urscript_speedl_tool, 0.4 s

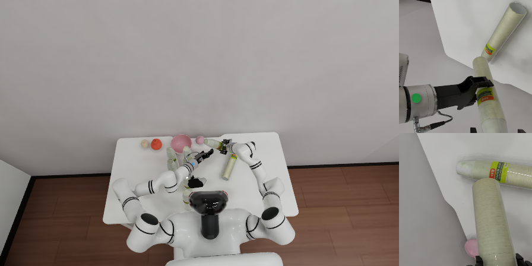R 120 1190 634, -27 82 50, -27 43 -86, 46. L 23 1092 548, 52 48 71, -76 64 12, 59. Camera 1406, -1 85 52, 100 2 0

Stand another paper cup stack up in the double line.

speedl(in_tool([0.011, -0.018, 0.007, -0.06, 0.02, 0.33]), a=5) # right
rq_move(88) # right
speedl(in_tool([-0.005, 0.003, 0.059, -0.05, -0.25, -0.06]), a=5) # left
rq_move(0) # left
